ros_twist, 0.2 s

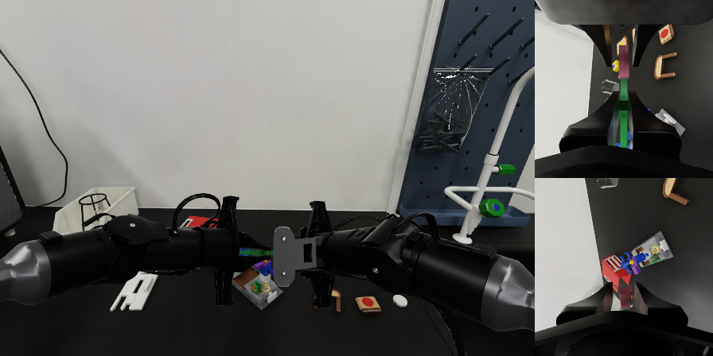R 381 -77 219, 73 34 -59, -63 1 -77, 26. L 362 -6 233, 55 -71 -45, -63 1 -78, 8. Camera -1 -16 531, 92 0 -39, 0 -100 0

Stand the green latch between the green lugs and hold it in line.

right_twist: {linear: {x: 0.000, y: 0.002, z: 0.002}, angular: {x: -0.03, y: -0.02, z: 0.00}}
right_gripper: {position: 0.000}
left_twist: {linear: {x: 0.001, y: 0.000, z: 0.001}, angular: {x: 0.00, y: 0.00, z: 0.03}}
left_gripper: {position: 0.000}
